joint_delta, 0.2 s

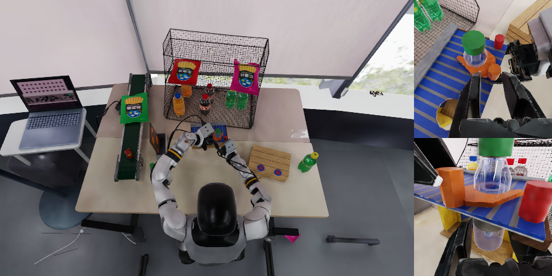R joints -46 -27 40 30 42 -7 7, 449 -36 106, 83 55 -11, 56 -83 2, 40. L joints -86 38 -60 33 -57 39 -37, 418 -6 168, 38 -70 -60, -89 -46 -1, 24. Camera -146 44 1126, 51 -2 -86, -1 -100 2

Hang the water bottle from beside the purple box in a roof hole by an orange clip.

R503500501504498494504460 L494517505485492509487501
